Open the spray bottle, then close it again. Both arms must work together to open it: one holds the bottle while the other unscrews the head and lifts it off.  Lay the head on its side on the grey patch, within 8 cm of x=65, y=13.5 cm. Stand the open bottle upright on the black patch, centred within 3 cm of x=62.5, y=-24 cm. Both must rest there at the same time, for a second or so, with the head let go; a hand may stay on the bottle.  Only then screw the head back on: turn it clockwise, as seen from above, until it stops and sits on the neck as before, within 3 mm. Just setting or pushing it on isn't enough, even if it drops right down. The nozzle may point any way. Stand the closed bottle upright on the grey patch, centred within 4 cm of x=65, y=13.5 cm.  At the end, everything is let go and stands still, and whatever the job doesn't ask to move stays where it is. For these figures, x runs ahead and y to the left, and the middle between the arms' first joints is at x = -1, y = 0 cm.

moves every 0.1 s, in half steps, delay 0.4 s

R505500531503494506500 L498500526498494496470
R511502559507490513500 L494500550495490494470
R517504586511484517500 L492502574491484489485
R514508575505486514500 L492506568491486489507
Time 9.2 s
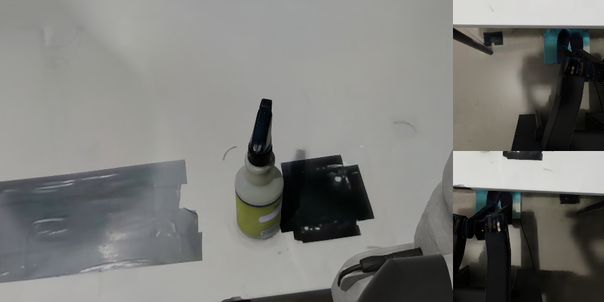C556 R541639297501600501598499518078e563553184 L422640274499600499599501514078e438553163

R509514583505484516500 L494510576489484489505
R504518593506482521500 L495512580487482487500
R504518603508480523500 L499510588487480485500
R505518585506484519500 L498508572489484489500
R505520589506482519500 L502510576487482487500
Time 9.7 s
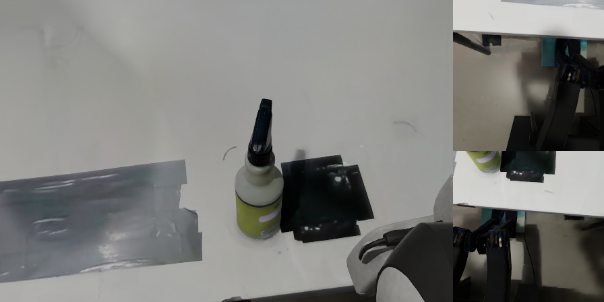C556 R544638306494600508597504524078e563551190 L421639282503600497598498520049e437550172

R502524595510478521500 L507510581483480485500
R502524598512476523500 L509508583483478483500
R504530603512476523500 L514508592481476482500
R503534605514474523500 L520510598480474480500
R500534598514476521500 L524510592479474482500
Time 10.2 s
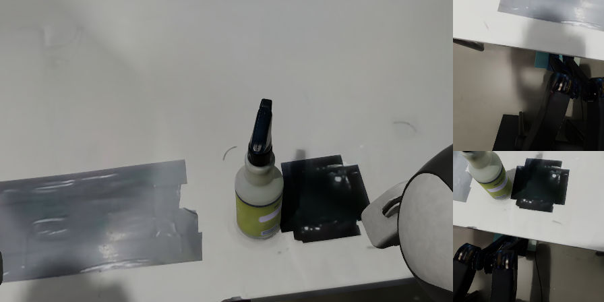C556 R546639321480597514593514534078e564548203 L421640296510599494595492530049e434547188

R498538596516474521500 L532512595480474480500
R496540594516474521500 L538512595480474480500
R497540586514476519500 L539510586480476480500
R495542582516476521500 L545512584480474480500
R491544580516472523500 L551512587480472480500
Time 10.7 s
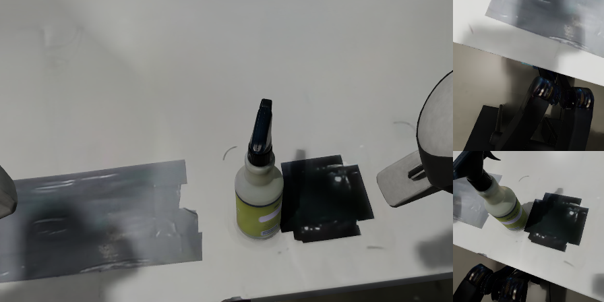C556 R546643335462590519583525549078e563547219 L424641311521597489589486544049e432548206

R490540569514474521500 L548510574481476482500
R488544569516474523500 L554512575480476480500
R486546569518472526500 L560512575480474478500
R489542559514476523500 L553510565482476480500
R493546558516474523500 L559512565480476480500
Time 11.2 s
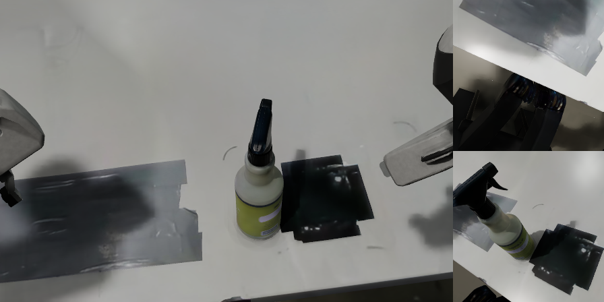C556 R545648347446581522571531563078e558549234 L432643326533593485578481559049e430551222

R489548557518472528500 L567514566480474480500
R490542549516478523500 L558512555481478482500
R488548549518476526500 L564514555482476480500
R480550547520474528500 L570514556480472478500
R483542539516478523500 L558510545481478482500
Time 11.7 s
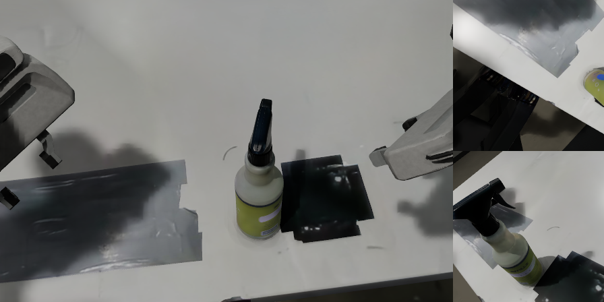C556 R541654355431569520556534576078e554554248 L442644337546587484566479572049e430557233

R481548539518476526500 L564512545480476480500
R477550538522472530500 L572514546480472478500
R481540533518478526500 L557510537484478481500
R479544530518476528500 L563514537482476480500
R476546528521474532500 L569516540482472478500
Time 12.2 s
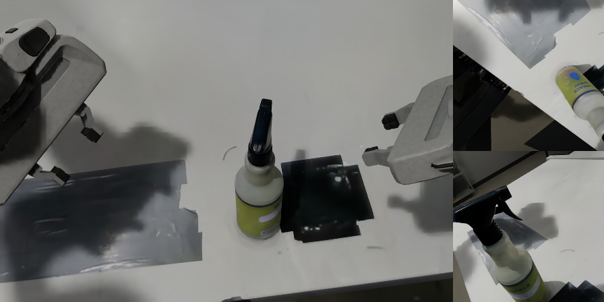C556 R538661360419556516540533585078e553560260 L453646346557581485552479583049e430562241

R470546528525468536500 L577518542480466476500
R468550525525468538500 L583522543480464476500
R468550523525466540500 L581524539478464476500
R470544522525470538500 L571522534480466476500
R478536520519476532500 L554518527483474483500
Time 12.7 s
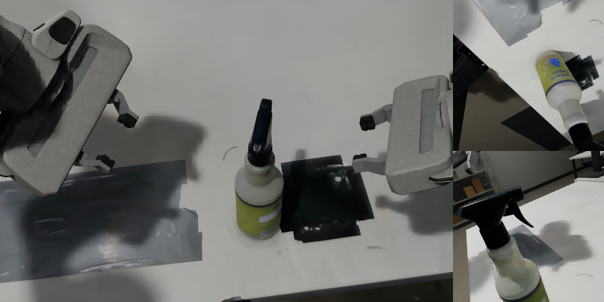C556 R533666362408539508520527594078e554569271 L465648352569571488534483592049e431566246

R480528518518478528500 L542516522485476483500
R483520517518480528500 L535512517487476485500
R485514515518480526500 L533510515487476485500
R489514513514484523500 L529512510489480487500
R491514511514484521500 L526514504489482489500
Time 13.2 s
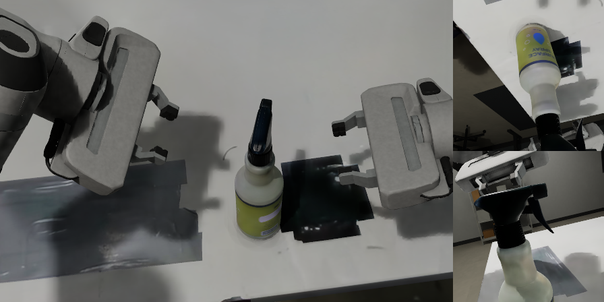C556 R527672363402520495499517598078e557580281 L477651356579561495515490598049e432569250

R491514507512484521500 L524516502489482489500
R490514505514482521500 L524516500487480489500
R490514505514482521500 L524516500487480487500
R494514503512484519500 L520514498489484489500
R498514504507488513500 L514512497493488493500
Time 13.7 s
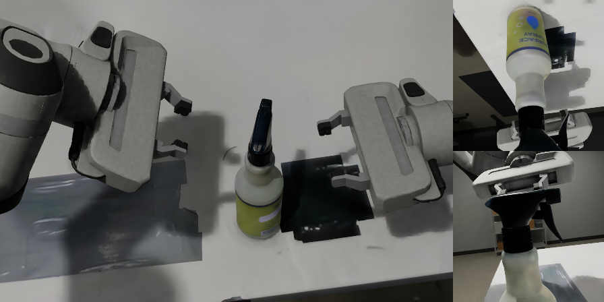C556 R524673364401509487488508599078e559587285 L481652359584555501503494600049e433570251

R504514504505490508500 L508510497494492496500
R506512504504492504500 L504508496496494498500
R508508503504494504500 L504506494
R508508501504494504500 L504506494
R508508501502494504500 L504506494
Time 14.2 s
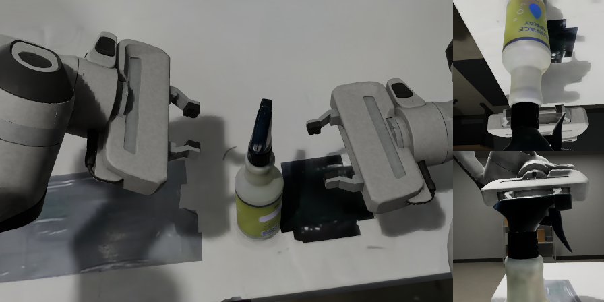C556 R521674364402502482482502598078e560592288 L484653359586551505495499600049e433570252

R506510499502494504500 L504506494
R506510499502494504500 L504506494
R506510499502494504500 L504506494
R506510499502494502500 L502504496
R506510500502494502500
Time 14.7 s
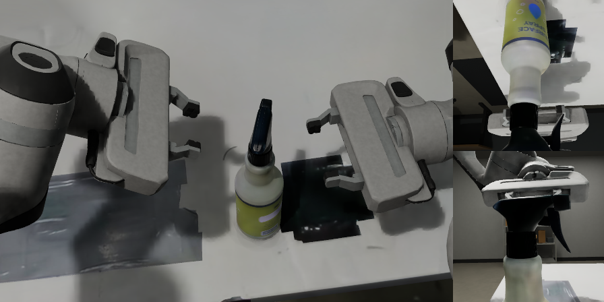C556 R522673364402501481481502598078e560593288 L484653360586551506494499600049e433570252

R506510500
R504508500 L498496500
R504508500 L498496500
R502506500 L498496500
R504506498 L498496500
